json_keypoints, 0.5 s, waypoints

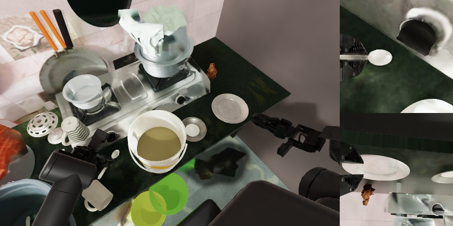R 299 -561 68, 91 16 -38, 37 7 93, 21. L 524 141 19, 16 -30 -94, -87 -49 0, 10. Camera 163 46 819, 45 -30 -84, -56 -83 0
{"right": {"points": [189.8, -580.5, 113.0, 291.9, -562.7, 49.1, 306.9, -559.9, 86.7]}, "left": {"points": [504.0, 176.6, 131.6, 510.6, 133.9, 18.7, 536.6, 148.4, 18.6]}}

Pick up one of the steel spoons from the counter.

{"right": {"points": [194.5, -564.0, 121.0, 297.2, -545.6, 58.3, 312.1, -543.8, 96.8]}, "left": {"points": [502.5, 176.3, 145.2, 513.1, 136.0, 32.2, 530.6, 145.7, 32.1]}}
